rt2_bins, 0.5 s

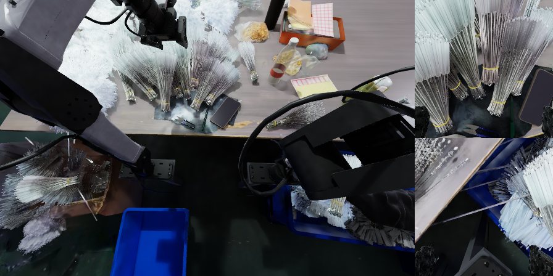R 87 -419 150, 19 -12 -97, -74 -66 -6, 73. L 355 134 257, 37 -23 -90, -18 -97 17, 89. Camera -87 0 553, 38 3 -92, 4 -100 -2

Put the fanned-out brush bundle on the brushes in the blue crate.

0 172 166 126 122 128 100 54 128 128 128 128 128 128 10
